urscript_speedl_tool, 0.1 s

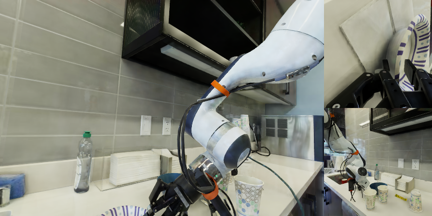R -15 259 421, -75 64 -20, -61 -77 -16, 26. Camera 289, -1 -8 100, 100 -7 0

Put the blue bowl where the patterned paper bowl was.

speedl(in_tool([-0.011, -0.013, -0.048, 0.00, 0.00, 0.00]), a=5)
rq_move(178)
